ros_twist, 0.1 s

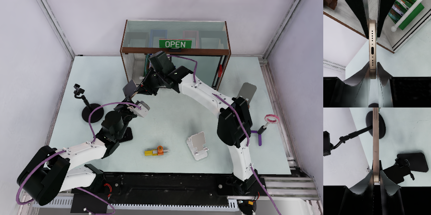R 358 132 208, 33 67 -66, -23 -63 -75, 9. L 335 174 179, 96 -28 -6, -22 -62 -75, 9. Camera -169 6 955, 51 2 -86, 2 -100 -2

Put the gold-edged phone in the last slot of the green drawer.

right_twist: {linear: {x: 0.000, y: 0.000, z: 0.000}, angular: {x: 0.02, y: 0.00, z: -0.01}}
right_gripper: {position: 0.000}
left_twist: {linear: {x: 0.000, y: 0.006, z: 0.000}, angular: {x: 0.00, y: 0.00, z: 0.00}}
left_gripper: {position: 0.000}
